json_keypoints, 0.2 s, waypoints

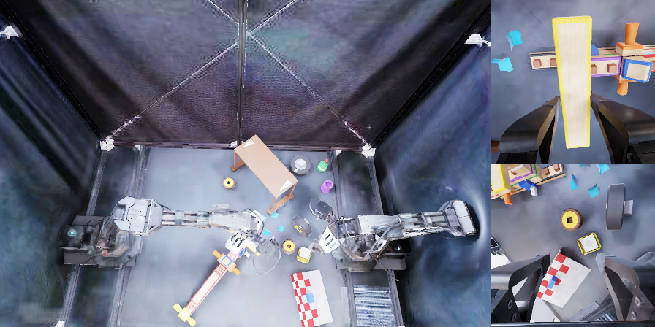R -25 -270 184, -4 41 -91, 64 -69 -34, 57. L -5 -21 152, 0 -1 -100, -78 63 0, 31. Camera -228 6 1245, 42 -3 -91, 1 -100 3
{"right": {"points": [-19.3, -319.1, 292.8, -49.2, -243.0, 196.8, -0.2, -296.3, 170.3]}, "left": {"points": [-4.3, -20.3, 271.8, -24.7, -5.3, 151.8, 15.0, -37.4, 151.9]}}

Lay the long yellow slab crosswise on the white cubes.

{"right": {"points": [-19.4, -319.1, 292.6, -49.5, -242.9, 196.8, -0.2, -296.5, 170.1]}, "left": {"points": [-3.5, -21.6, 260.8, -18.8, -8.0, 141.0, 10.6, -31.6, 140.5]}}
